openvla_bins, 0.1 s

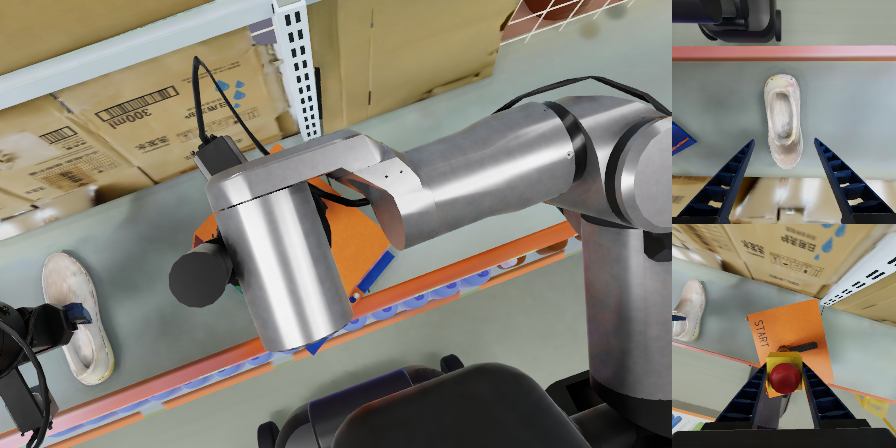R -74 11 633, -15 -2 99, 79 -60 10, 44. L -392 151 753, 2 17 99, -93 37 -5, 81. Camera 846, 0 -19 -98

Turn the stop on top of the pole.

127 125 128 129 131 141 0 128 128 128 128 128 128 205
